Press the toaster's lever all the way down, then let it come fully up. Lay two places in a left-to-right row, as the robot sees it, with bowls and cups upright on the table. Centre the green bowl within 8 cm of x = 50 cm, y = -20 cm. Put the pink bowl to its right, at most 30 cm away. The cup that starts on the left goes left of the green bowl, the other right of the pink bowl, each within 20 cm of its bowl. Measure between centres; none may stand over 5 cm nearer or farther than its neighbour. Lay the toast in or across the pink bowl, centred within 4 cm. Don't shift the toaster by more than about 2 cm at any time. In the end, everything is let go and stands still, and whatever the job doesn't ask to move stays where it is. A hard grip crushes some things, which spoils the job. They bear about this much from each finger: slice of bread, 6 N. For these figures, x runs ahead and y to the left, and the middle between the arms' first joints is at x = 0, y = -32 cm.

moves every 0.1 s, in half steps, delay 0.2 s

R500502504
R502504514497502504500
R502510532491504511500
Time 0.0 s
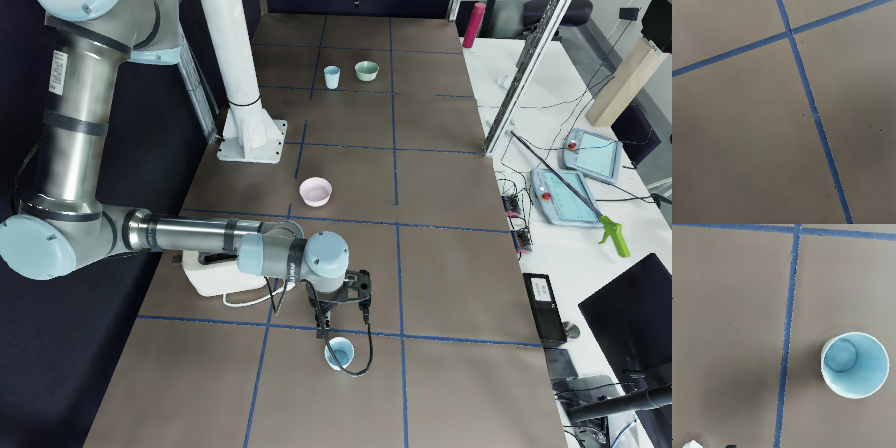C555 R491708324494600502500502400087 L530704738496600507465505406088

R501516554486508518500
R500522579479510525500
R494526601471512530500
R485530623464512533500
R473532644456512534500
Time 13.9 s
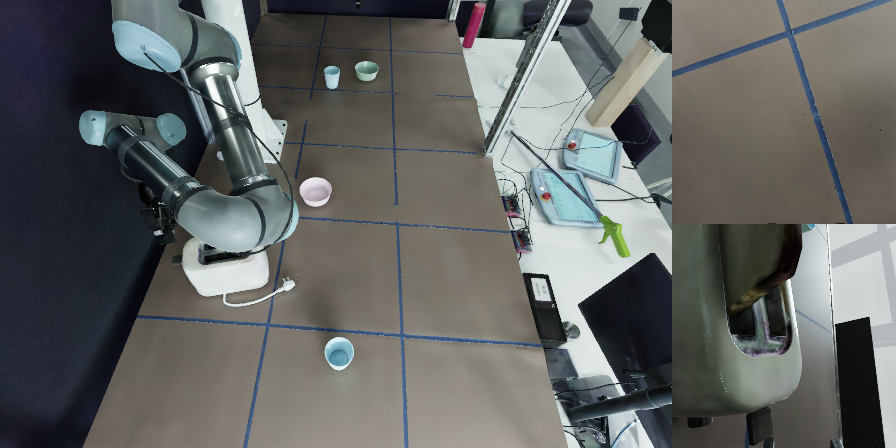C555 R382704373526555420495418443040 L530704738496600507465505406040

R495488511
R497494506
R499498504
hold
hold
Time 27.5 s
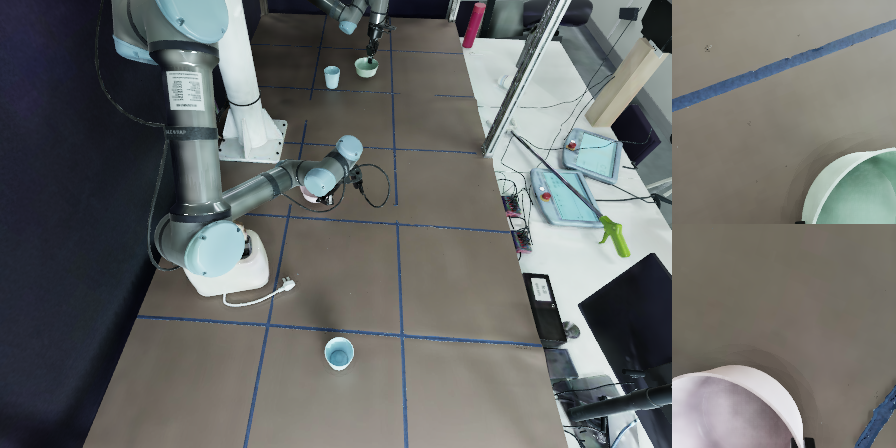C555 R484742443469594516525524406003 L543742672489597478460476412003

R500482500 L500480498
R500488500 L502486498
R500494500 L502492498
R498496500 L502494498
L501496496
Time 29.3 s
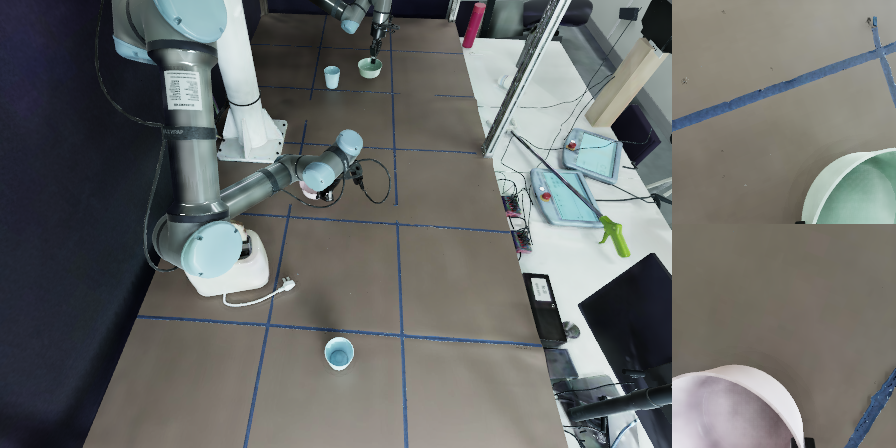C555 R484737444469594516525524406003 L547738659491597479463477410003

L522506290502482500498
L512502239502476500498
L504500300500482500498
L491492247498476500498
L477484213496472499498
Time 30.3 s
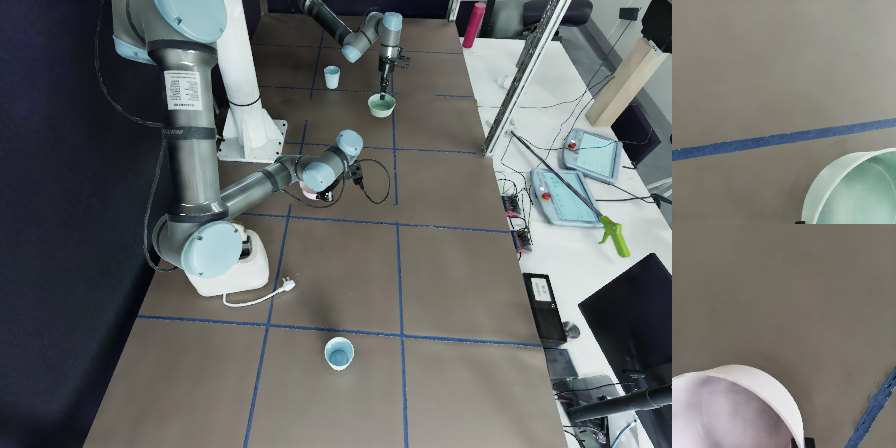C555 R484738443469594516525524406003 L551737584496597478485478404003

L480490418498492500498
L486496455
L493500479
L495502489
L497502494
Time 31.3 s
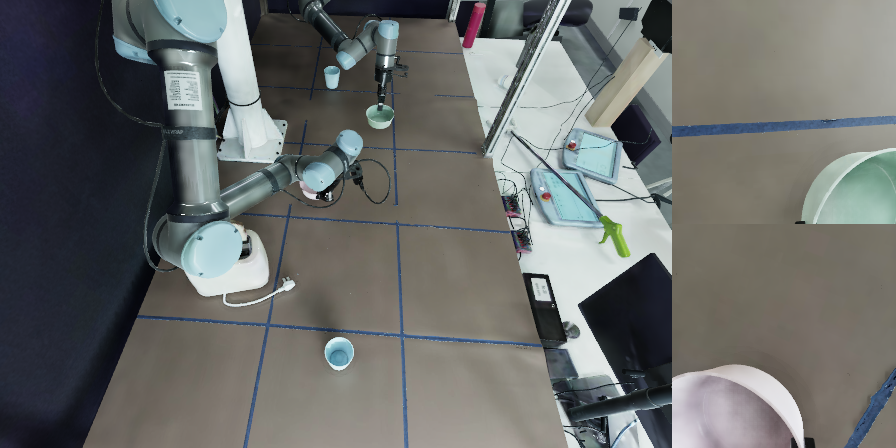C555 R484738444469594516525524406003 L547735564498597476492476403003

hold
R515504508500502500496
R552514526500510498496
R605528554500520498496
R664534585500532498496
R714530615500542500496
R679522595500534500496
R697508607500538500496
R699492609500538500496
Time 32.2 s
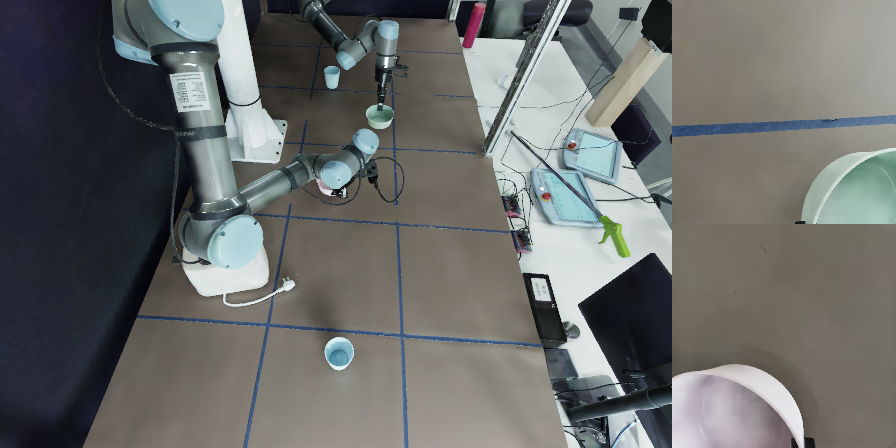C555 R501742453471594519514524404003 L547735564498597476492476403003

R697482607500538500496
R666476590500532502496
R617480564500522502496
R571486538500514500496
R537492520500506500496
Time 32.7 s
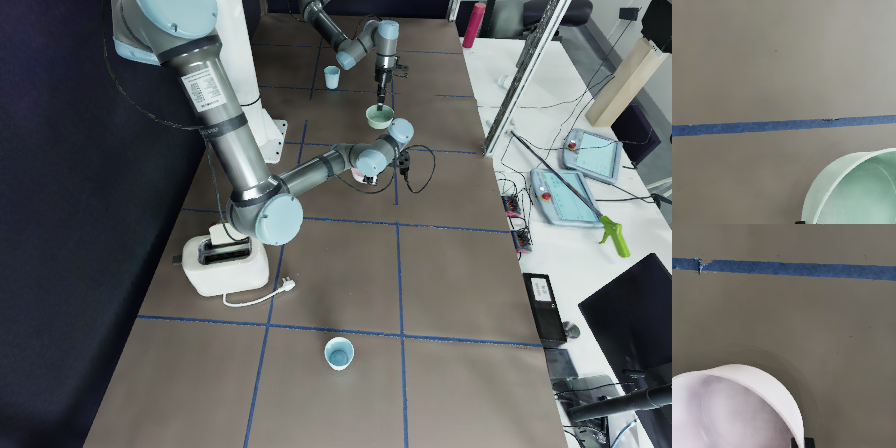C555 R529741468475594524496524403003 L547735564498597476492476403003

R517496510
R509498505
R504498501
hold
hold
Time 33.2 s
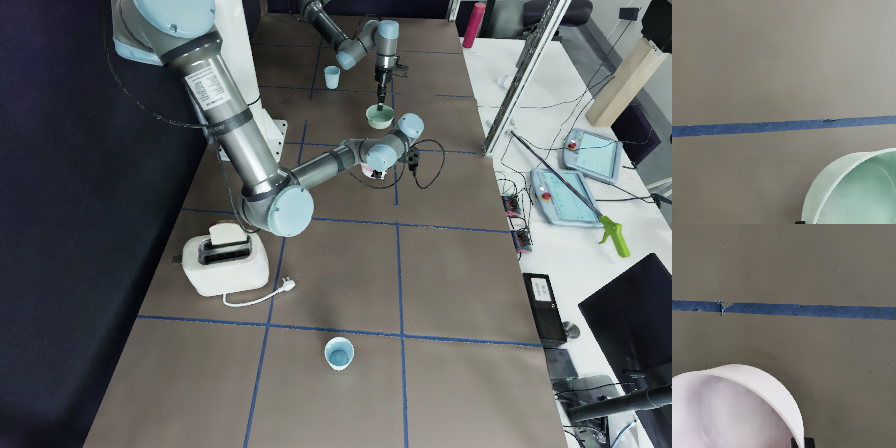C555 R536740472476594525492524403003 L547735564498597476492476403003

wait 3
L500510500
L500518500
L500528500
L498538500
R500510500 L496542499
R500518500 L496544499
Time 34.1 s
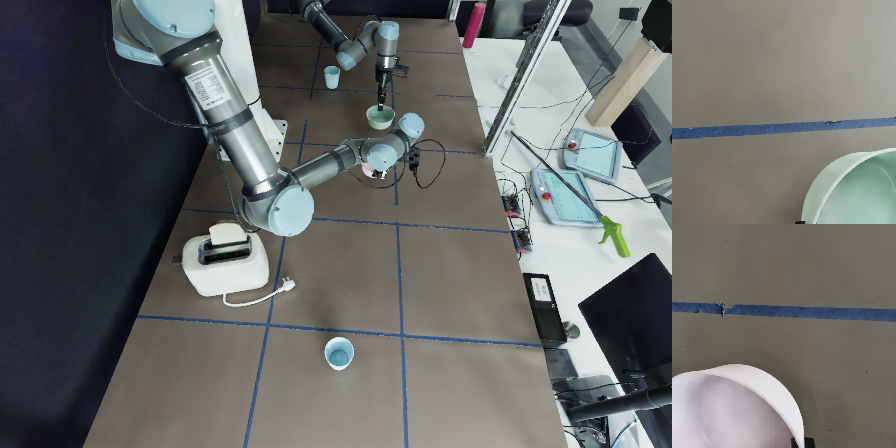C555 R536740472476594525492524403003 L547735564498597476492476403003

R500528500 L496546499
R500536500 L498546498
R498536502 L498542498
R499534504 L498538498
R499530504 L498532498
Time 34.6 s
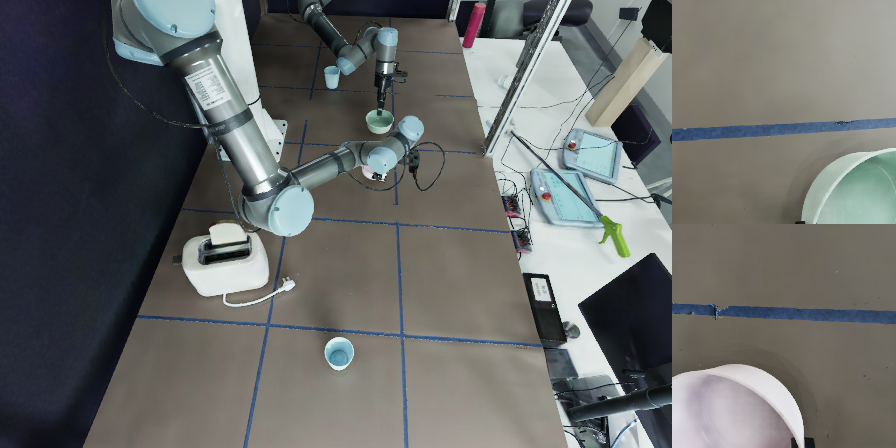C555 R536742471476594525492524403003 L547742565498597476492476403003

R499528504 L496528499
R499520504500500500536 L496522499500500500538
R500514504500500500536 L496516499500500500538
R501508506500500500536 L496510499500500500538
R501504506500500500536 L496508499500500500538
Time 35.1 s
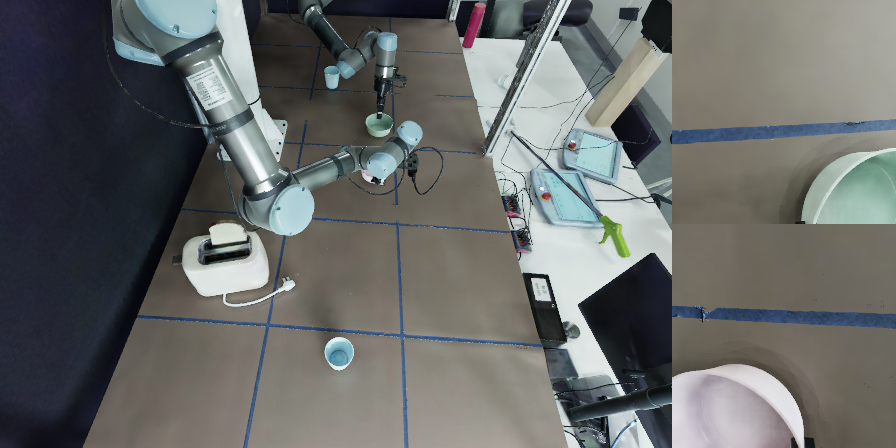C555 R536746471476594525492524403003 L547746565498597476492476403003

R499504506500500500527 L496506499500500502523
R499502504500500500512 L498504498500500502507
R499502504 L498504500
hold
hold
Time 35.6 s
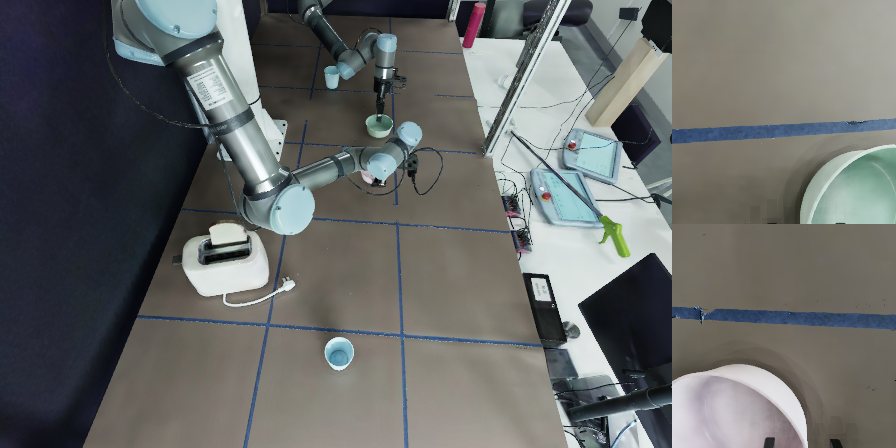C555 R536747471476594525492524403039 L547747564498597476492476403041

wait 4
R503492496 L500490502
R505484493 L500480504
R507474491 L501472506
R511464489 L503464512
R511460489 L506460513
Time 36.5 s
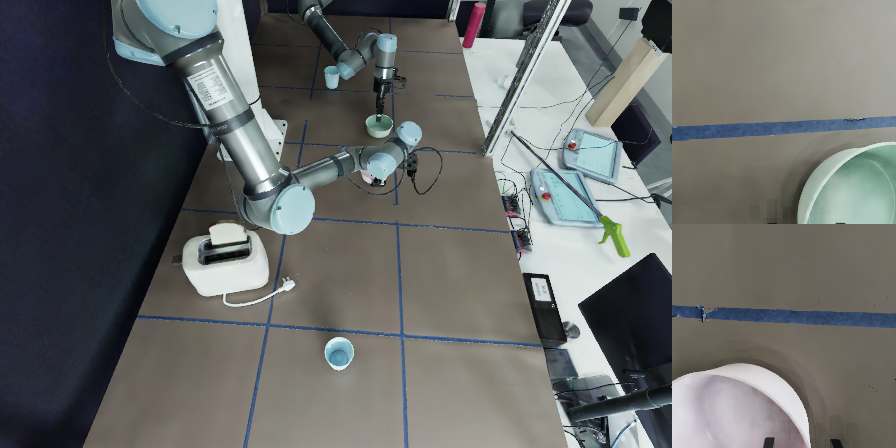C555 R536747472476594525492524403040 L546747564497597476492476403041

R510460487 L503458512
R508458487 L503458512
R509458489 L503458510
R507458489 L503458510
R505458491 L503458508
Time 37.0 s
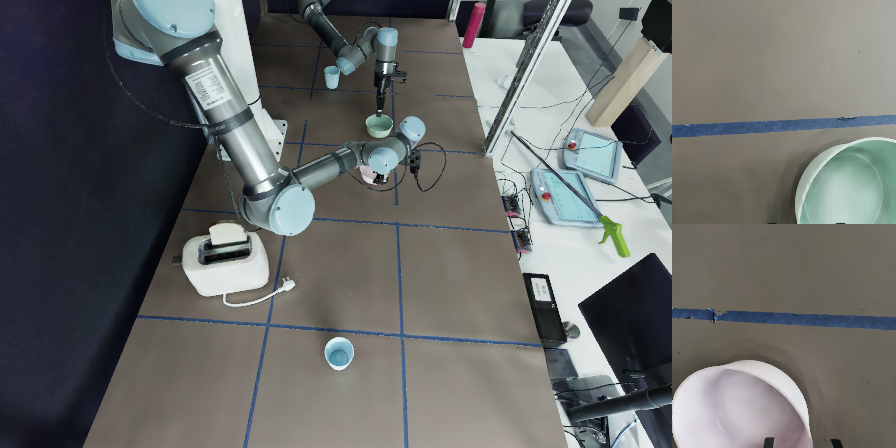C555 R537741471476594525492524403040 L546741565497597476492476403041

R503462494 L503462508
R503466494 L503466506
R501476494 L505476505
R501484496 L504484503
R501490496 L504490503
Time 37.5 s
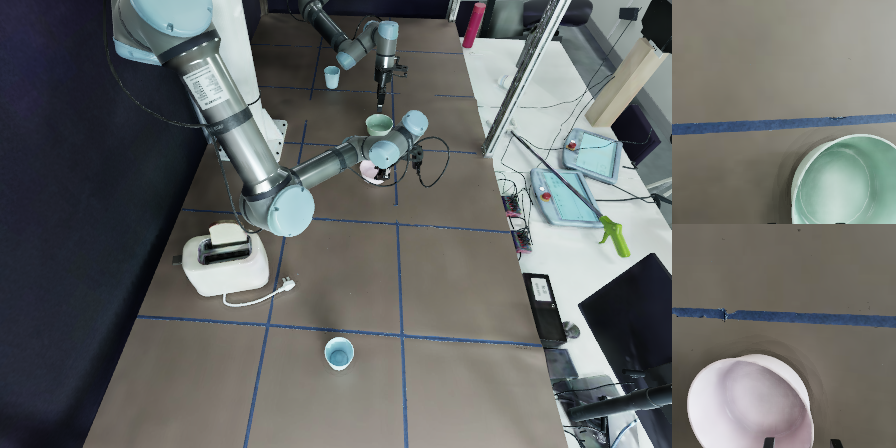C555 R538736470476594525492524403040 L547736566497597476492476403041

R501494496 L502494504
R501496496 L502496504
R501498496 L502496504
R501498496
hold
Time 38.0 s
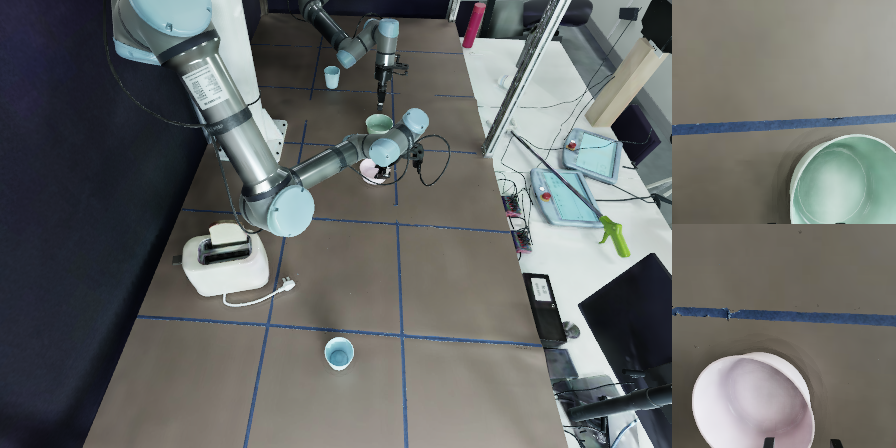C555 R538734470476594525492524403040 L547734566497597476492476403041

hold
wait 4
L491504507
L467512530504500500500
L432518567510498499500
L386524609518498500500
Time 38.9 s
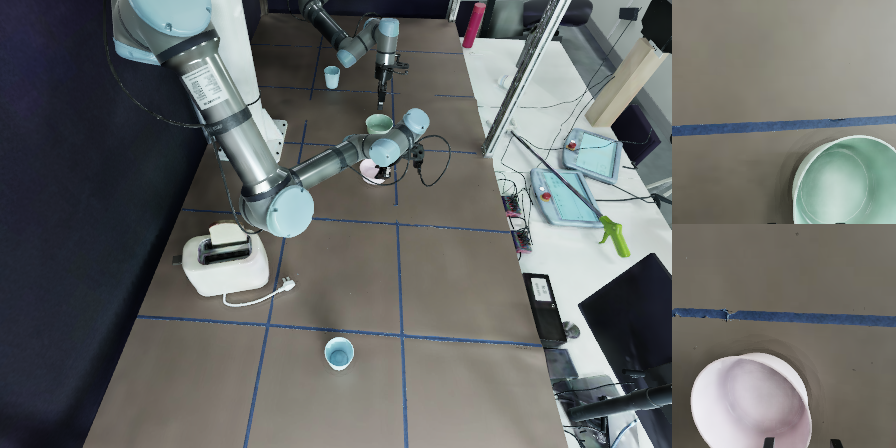C555 R538734469476594525492524403040 L547734567498597476492476403041

L345522652524496499500
L314508688530498498500
L348502654524498499500
L335482669526500499500
L329460680528500499500
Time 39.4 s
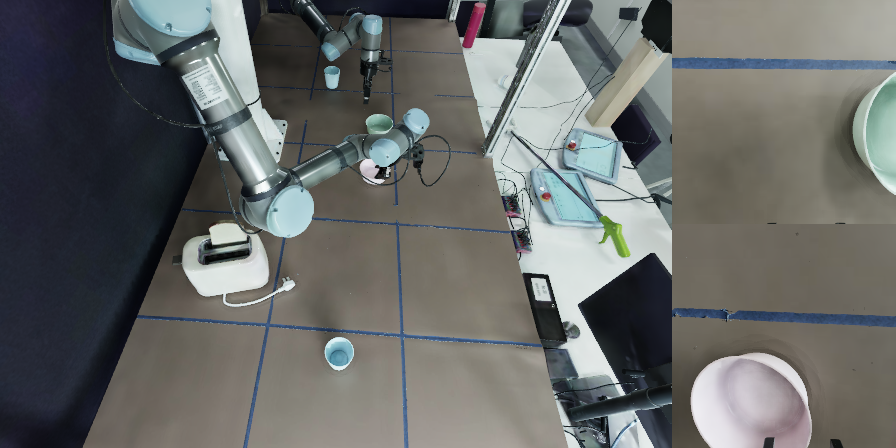C555 R538734469476594525492524403040 L533737581498599484493483402041

L365462644522500499500
L356442655524500499500
L360424654526502497500
L362412654526502497500
L376410640524504497500
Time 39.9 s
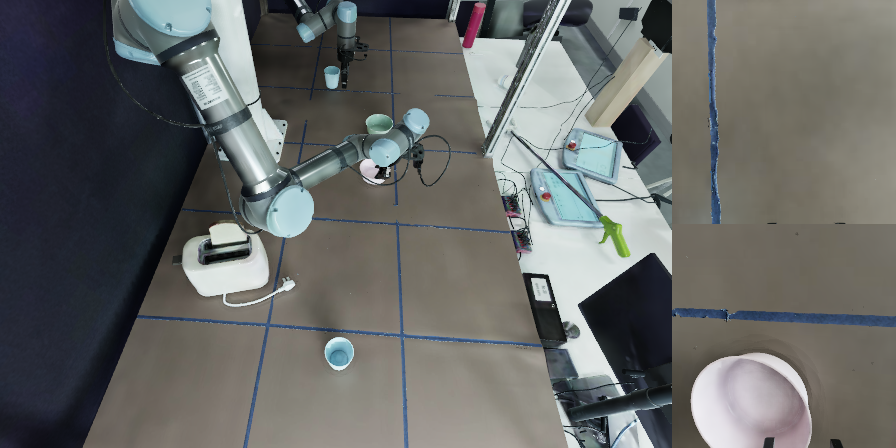C555 R538734469476594525492524403040 L507732609499600498493498400041

L405422608520504498500
L436446570512502499500
L463466541508502499500
L480482521
L491492509
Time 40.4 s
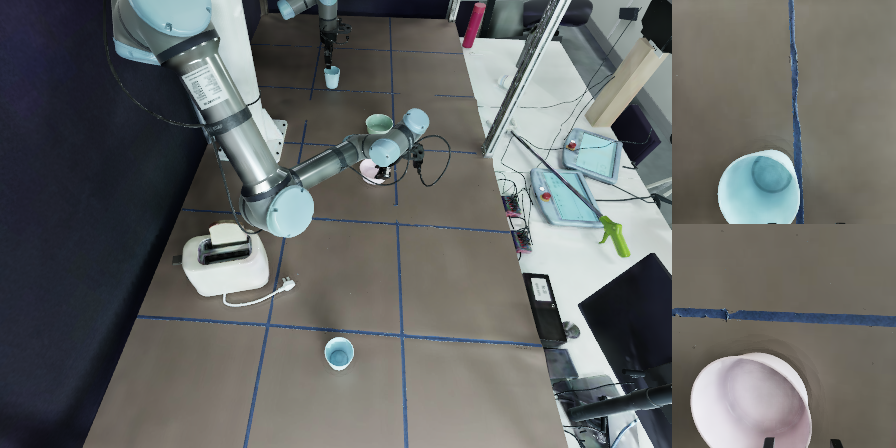C555 R538734469476594525492524403040 L491720628501600509492509401041

L495496505
hold
hold
hold
hold
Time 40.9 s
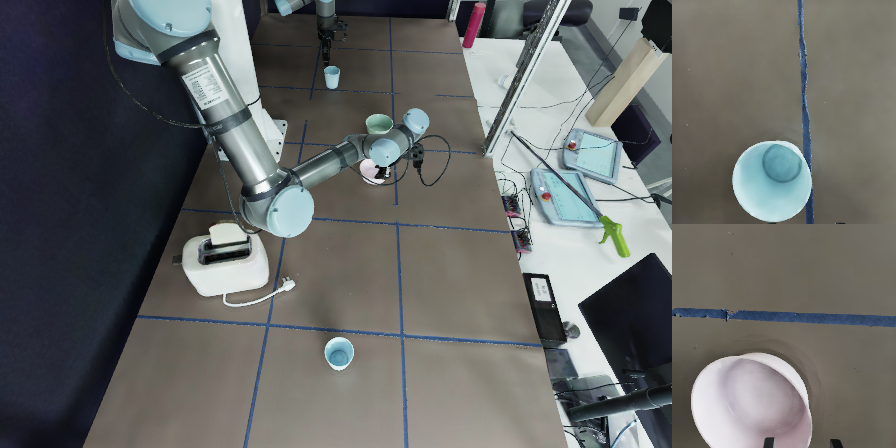C555 R538734470476594525492524403040 L489719630501599511492511401041

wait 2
R507502473500502498500
R522504397493506495500
R536506282484512488500
R535504292487512490500
R532498190478518485500
R520496254482514488500
R504486153476522485500
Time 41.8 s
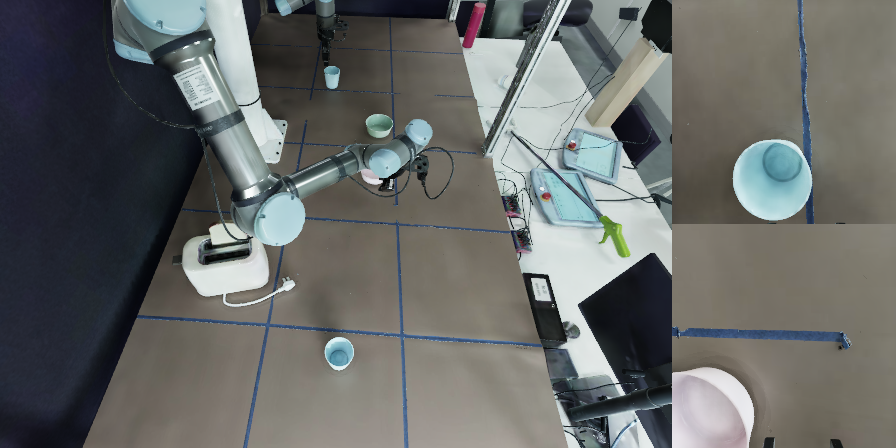C555 R541735452480596522489520403040 L489719630501599511491511401041

R495486227480516488500
R492488291485514492500
R463478212478518489500
R466480274483514492500
R423466167474522489500
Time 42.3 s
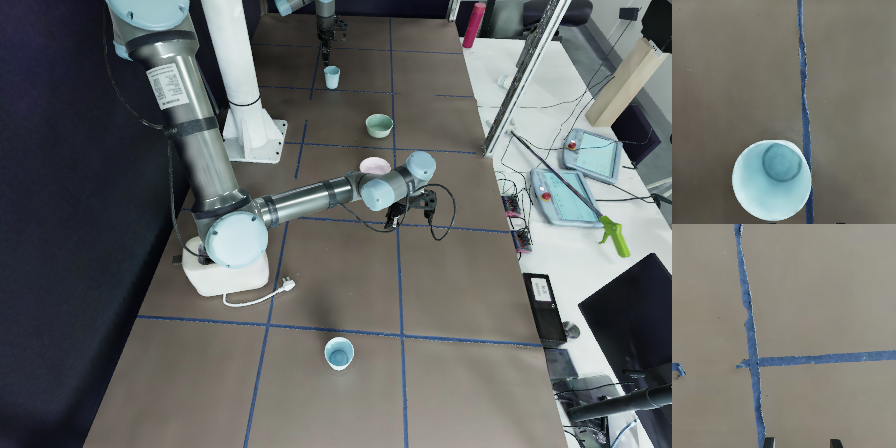C555 R543734410488598513482511402040 L489719630501599511491511401041

R431472234481518492500
R441476300485514494500
R398468247481520494500
R416474307485516496500
R365464241481522494500
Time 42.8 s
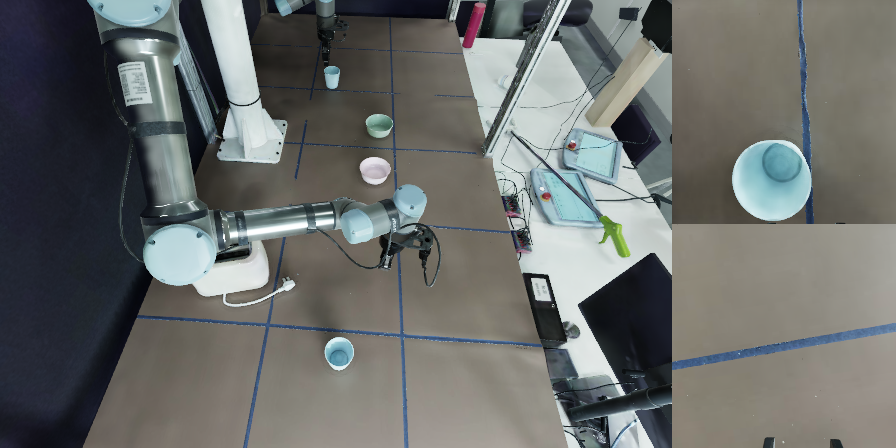C555 R536730373493600504474502403040 L489719630501599511491511401041

R389472300485516496500
R356466276483520496500
R387474337488514497500
R373474336486516500500
R389478369490512499500
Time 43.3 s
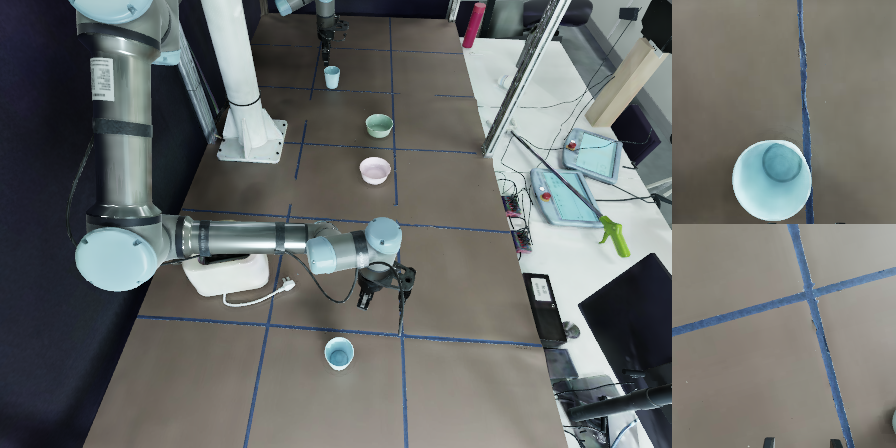C555 R518726338496600496464494407040 L489719630501599511491511401041

R416484406492510499500
R444490440496506500500
R468494468
R484496484
R491498491
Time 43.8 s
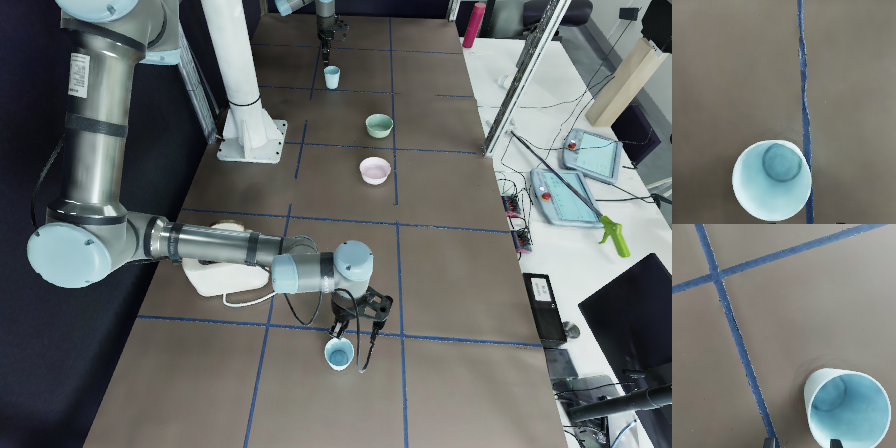C555 R504723320496599491459490409040 L489719630501599511491511401041

R496498497
hold
hold
hold
hold
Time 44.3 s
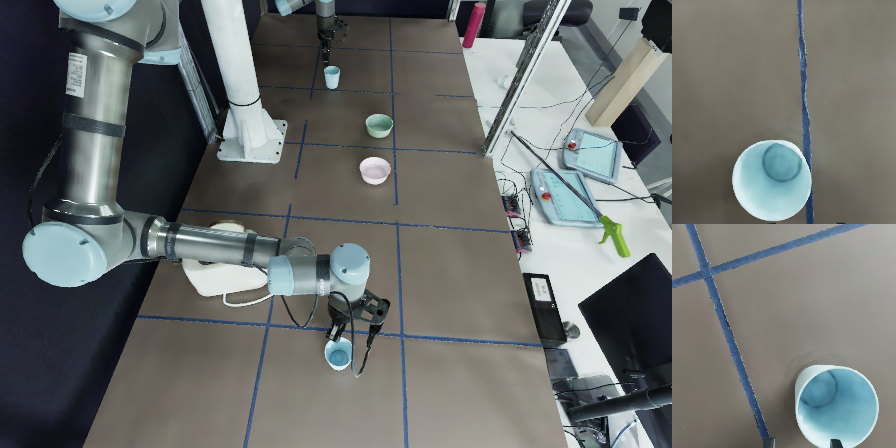C555 R502723318495599491458490410040 L489719630501599511491511401041

L506526497
L520580496
L532636496
L534648496
L526620497
L516580498
L508544499
L504522500
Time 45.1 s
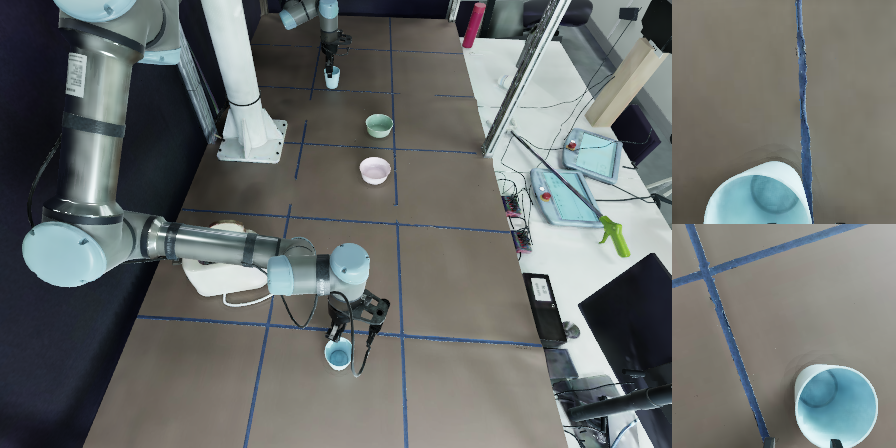C555 R502722318495599491458490410040 L493735629501599511492511401041

L502512498
L500506498
hold
hold
hold
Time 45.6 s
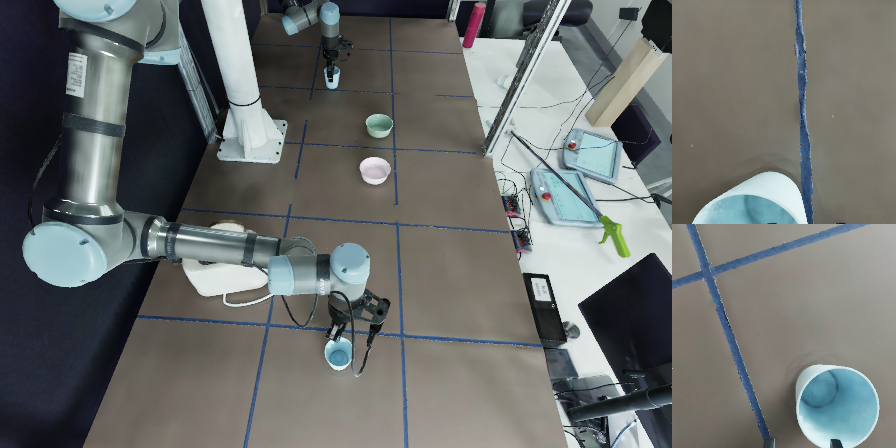C555 R502722319495599491458490410040 L494739629501599511491511401041

L500496500
L500496500
L500496500
hold
hold
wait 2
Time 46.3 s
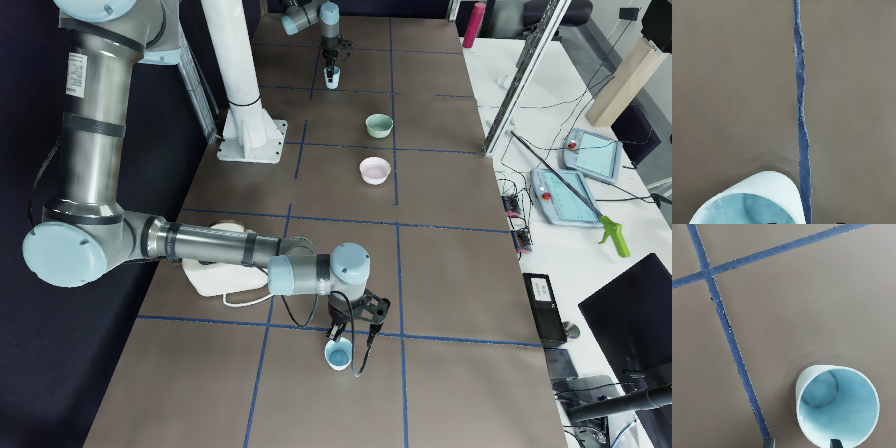C555 R502723318495599491458490410040 L493739629501599511491511401041

hold
R505520495
R516566486
R524608479
R524618479
R518596482
R511564489
R505536493
R504516498
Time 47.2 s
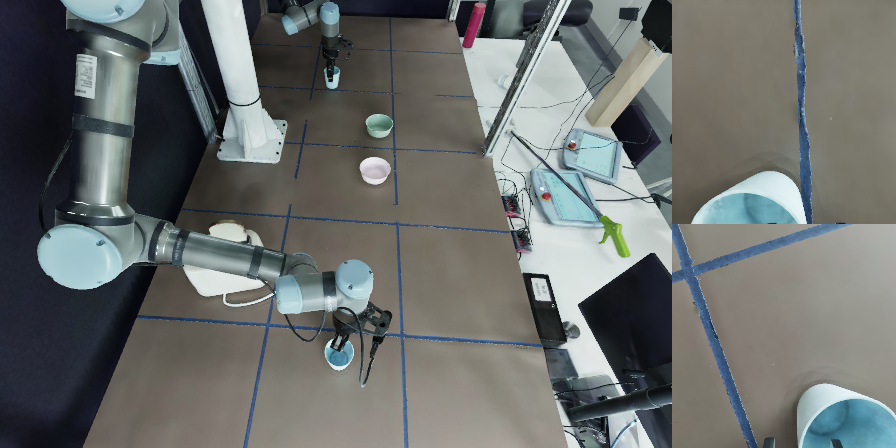C555 R505734316495599491458490410040 L493739629501599511491511401041

R502508500
hold
hold
hold
hold
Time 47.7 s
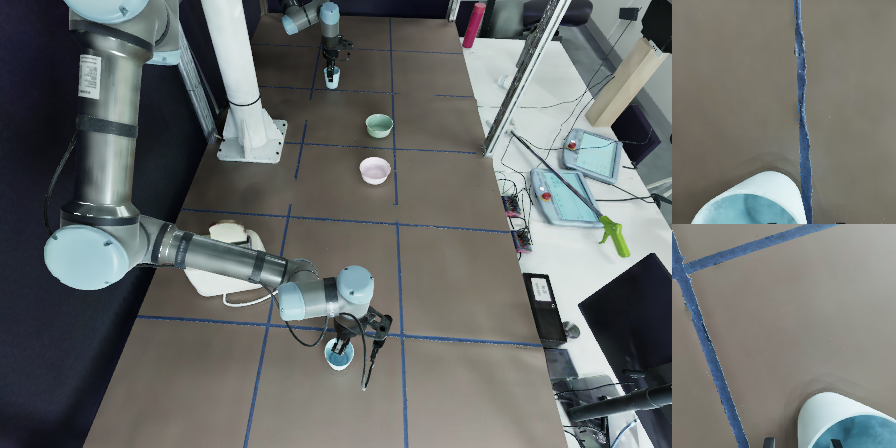C555 R505739315495599491458490410040 L493739629501599511491511401041

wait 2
R500498500500500500460 L500500500500500500460
R500498500500500500460 L500500500500500500460
R500498498500500500460 L500500500500500500460
hold
R500500498500500500471 L500500500500500500476
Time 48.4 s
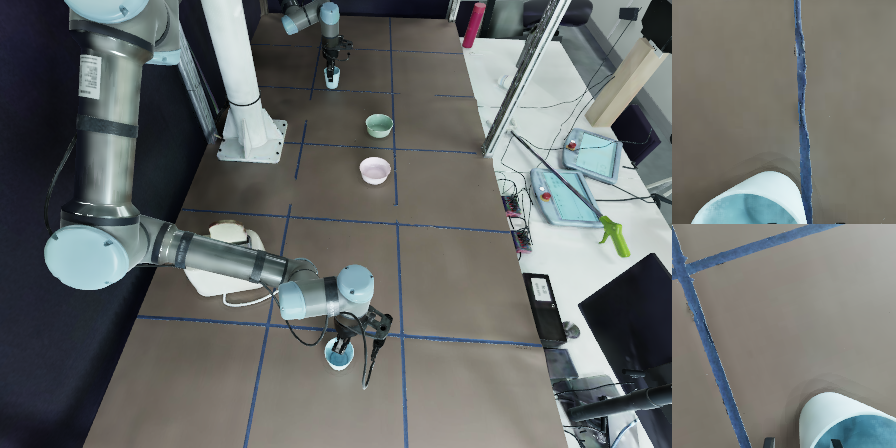C555 R506739316495599491458490410040 L493739629501599511491511401040

R500500498500500500486 L500500500500500500491
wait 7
R498496500 L498490500
R500490500 L498480500
R498486500 L498470500
R500482502 L500462500
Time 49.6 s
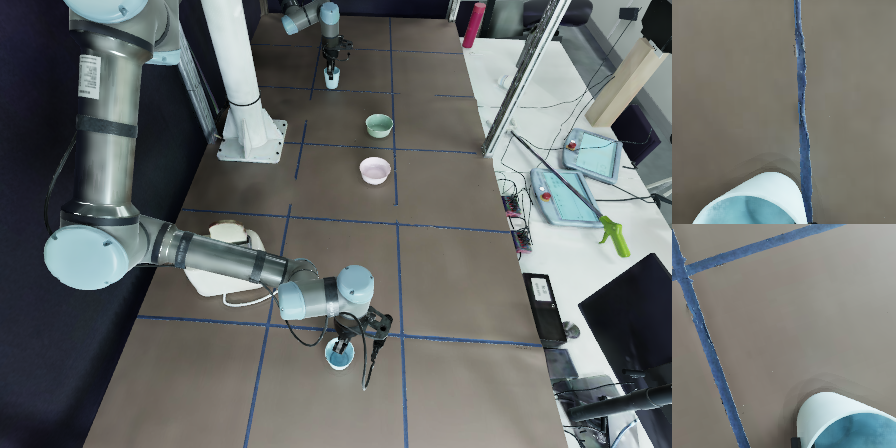C555 R506739315495599491459490410004 L493739629501599511491511401004

R500478502 L500458502
R500476502 L502456502
R500476502 L500454502
R500474502 L500454500
R500474502 L500454500
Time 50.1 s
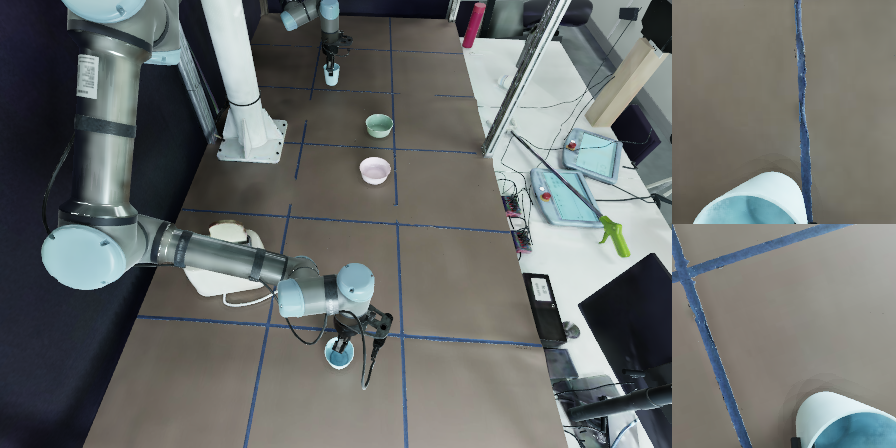C555 R505736315495599491458490410003 L493734629501599511491511401003

R500474502 L500454500
R500474500 L500452500
R500476500 L500452502
R500480500 L500460502
R502484502 L502468502
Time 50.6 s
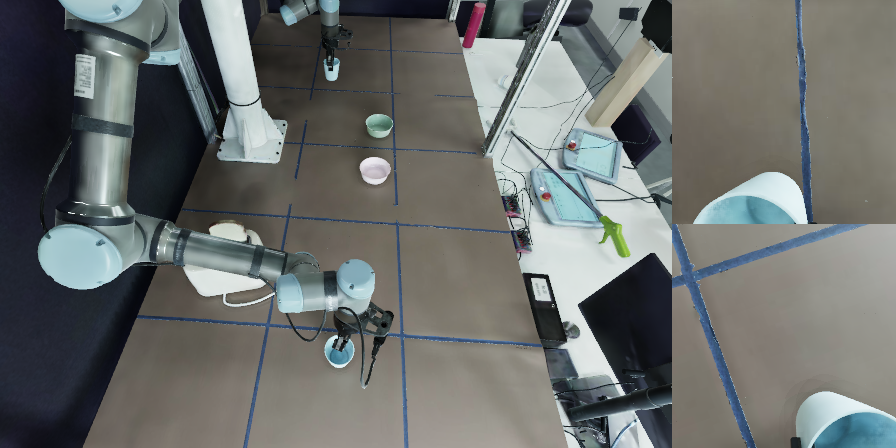C555 R505732315495599491458490410003 L493727629501599511491511401003

R502488502 L502476502
R502492502 L502482500
R500494502 L500486500
R500494502 L500488500
R500496502 L500488500
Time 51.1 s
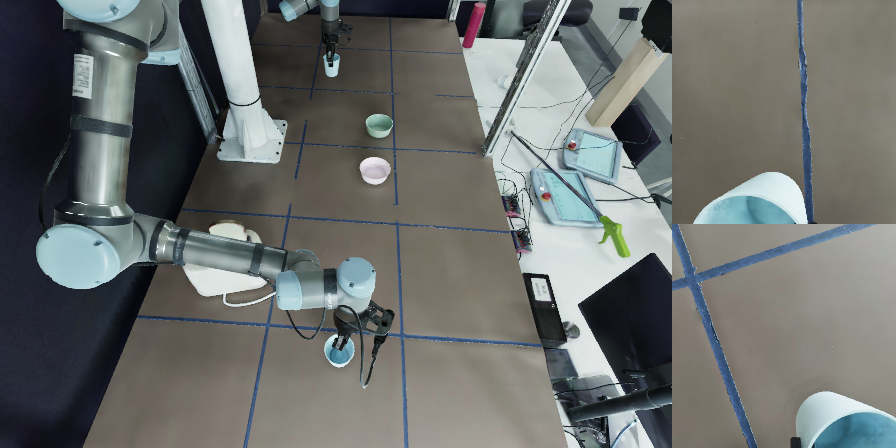C555 R505730315495599491458490410003 L493722629501599511491511401003

R500496500 L500488500
L500490500
R500494500 L500486500
R500492500 L500482500
R500494500 L500484500
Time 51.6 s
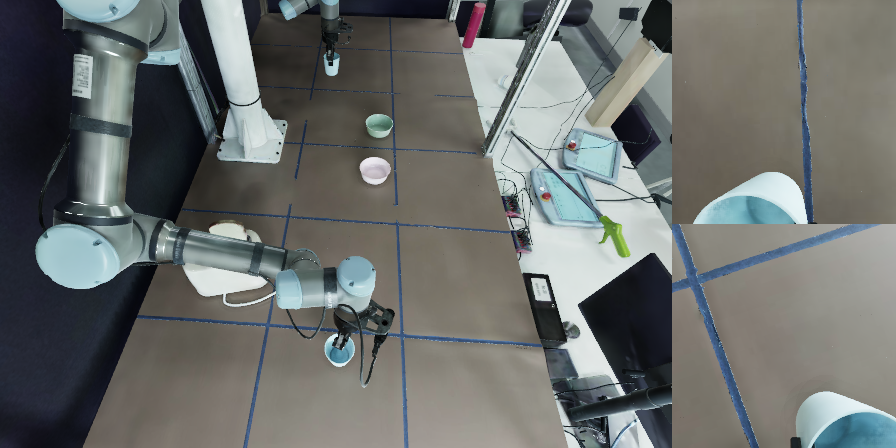C555 R505730315495599491458490410003 L493721629501599511491511401003

R500496500 L502488500
L502492500
L502496500
hold
hold
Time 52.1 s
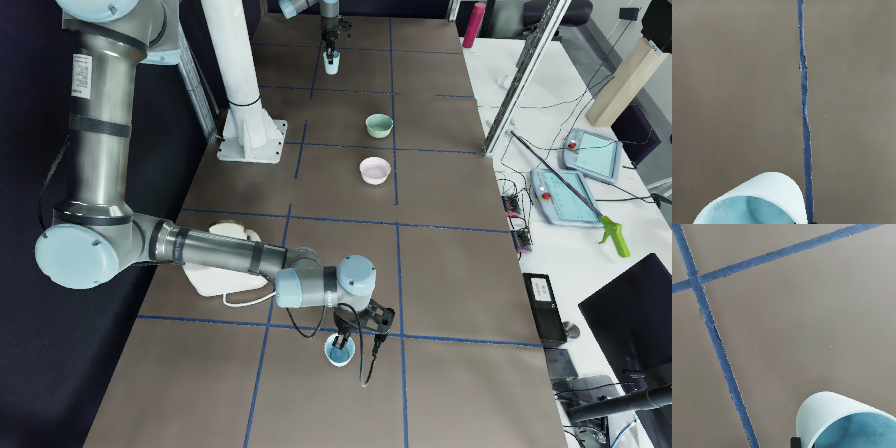C555 R505729315495599491458490410003 L493719629501599511491511401003

hold
L511506491
L539526469500508500497
L582554433500516500497
L634578393500526500497
L681586349500536500497
L653568370500530500497
L677554347500534500497
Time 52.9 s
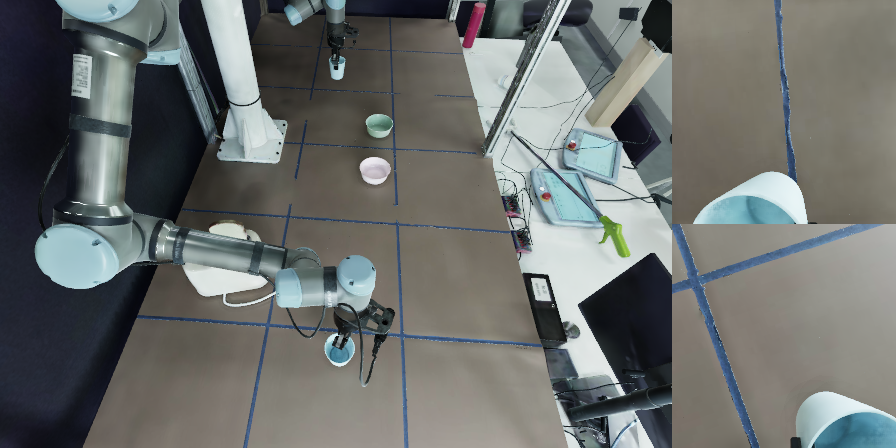C555 R505729315495599491458490410003 L502724622502599510486510402003

L689534330500536500497
L652520362500528500497
L659504353500528500497
L644490363502526500497
L621486386502522500497
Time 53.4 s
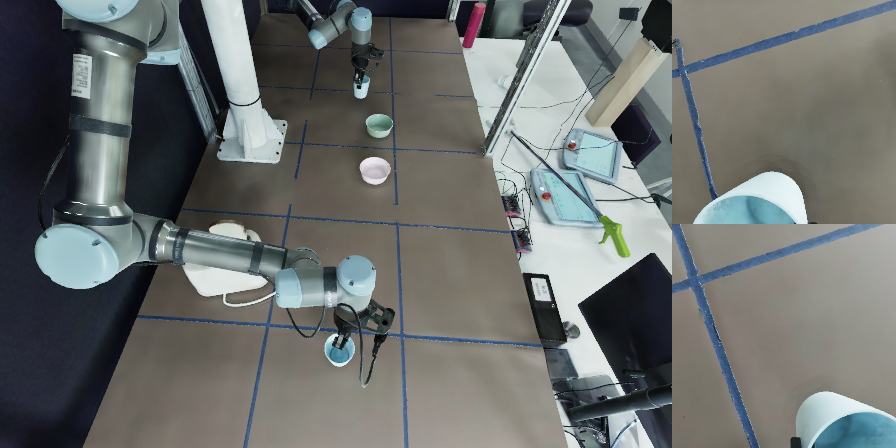C555 R505729315495599491458490410003 L528732599503599509468510406003

L587486419502516500497
L552492451500510500497
L529496474
L515500488
L507500495
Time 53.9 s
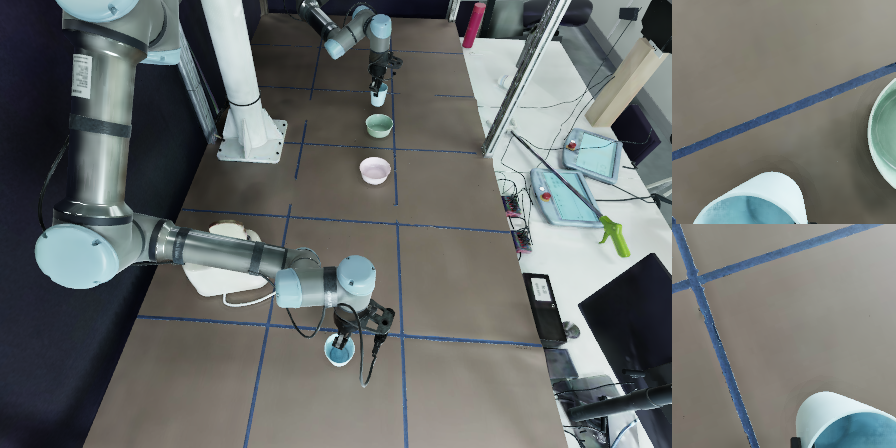C555 R505729315495599491458490410003 L544730584505599509459511409003

L504502498
hold
hold
hold
hold
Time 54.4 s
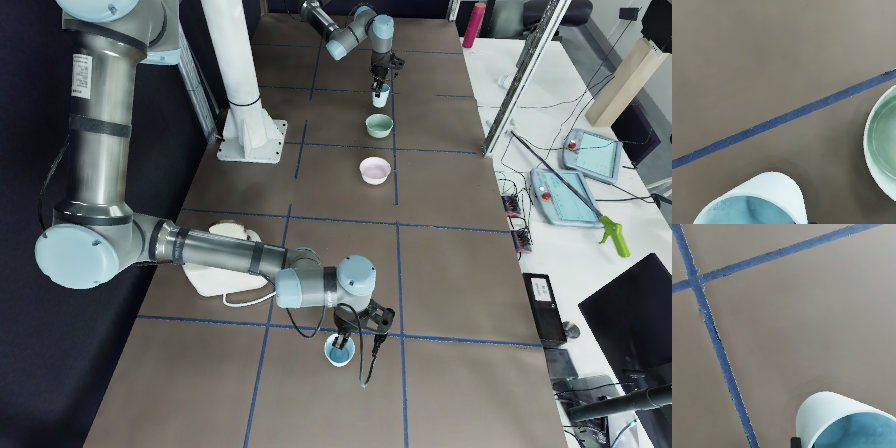C555 R505729315495599491458490410003 L546730582505599509458510410003

hold
R516500516
R556500560496500500496
R609502632
R662506722492500501496
R640506700494500501496
R659510779494498501496
R614508720
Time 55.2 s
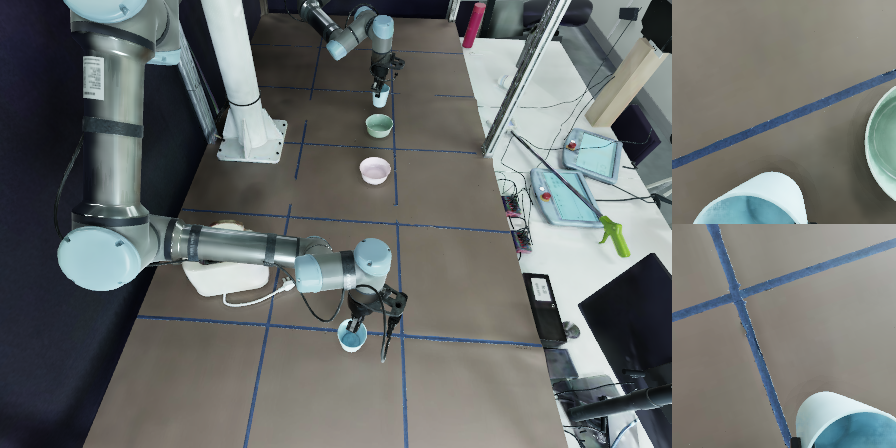C555 R517729328495599489458488410003 L546731583504599509458510410003

R622512805
R586510741
R585512830
R558508759
R546508837502500498496
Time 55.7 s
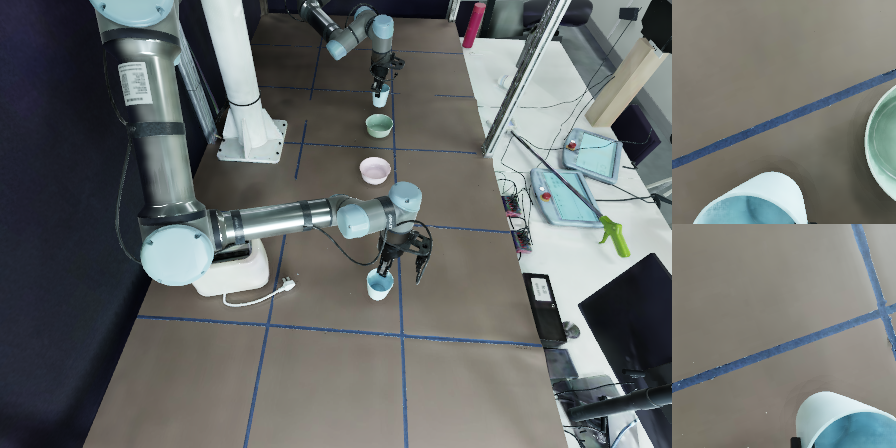C555 R536731367495599487459486410003 L546730583505599509458510410004

R526504761
R507500822
R498498746
R480494781504502500496
R481494710
